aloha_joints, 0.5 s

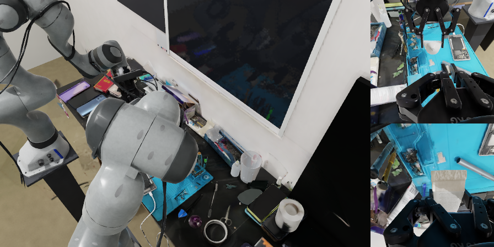R joints -52 22 85 -157 23 180 -71, 373 -3 112, 11 48 -87, -97 23 1, 55. L joints -91 -6 89 -149 -57 120 -36, 369 116 161, -17 -79 -60, -98 21 -1, 13. Camera -3 -650 1057, 42 50 -76, 77 -64 0
[-1.580, -0.104, 1.545, -2.598, -1.003, 2.098, -0.630, 0.14, -0.911, 0.378, 1.480, -2.745, 0.404, 3.136, -1.231, 0.63]

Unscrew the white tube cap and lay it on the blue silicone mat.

[-1.728, -0.240, 1.725, -2.744, -0.987, 2.267, -0.515, 0.00, -1.302, 0.155, 1.845, -2.828, 0.362, 2.998, -1.118, 0.18]
